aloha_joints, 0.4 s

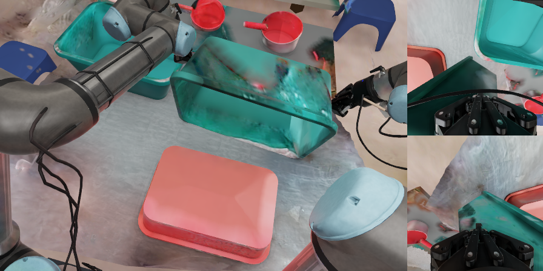R joints 68 -72 85 -101 -60 -94, 663 -290 256, 16 47 -87, -95 32 0, 0. L joints 76 -62 74 -113 -117 67, 707 149 259, 6 -49 -87, 99 12 0, 0. Camera -6 1 956, 55 6 -84, 24 -97 9
[1.332, -1.083, 1.289, -1.968, -2.048, 1.168, 0.00, 1.195, -1.254, 1.476, -1.765, -1.056, -1.633, 0.01]

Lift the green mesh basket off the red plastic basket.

[1.331, -1.071, 1.272, -1.963, -2.057, 1.171, 0.00, 1.201, -1.242, 1.463, -1.762, -1.049, -1.631, 0.00]
